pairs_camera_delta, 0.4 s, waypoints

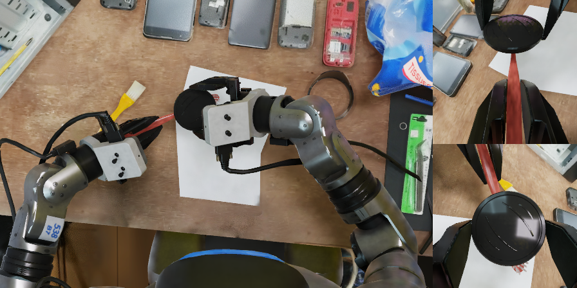R -25 -48 801, -83 -9 56, -7 -96 -26, 61. L -90 -27 810, 74 -47 48, 33 88 35, 11. Camera 878, -4 -3 -100

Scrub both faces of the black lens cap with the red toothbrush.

R: position x=+0 y=-1 z=+0 rotation rx=+0.5 ry=+0.1 rz=+0.2 grip=-41 | L: position x=-16 y=+8 z=-6 rotation rx=-0.2 ry=-1.4 rz=-0.1 grip=-11
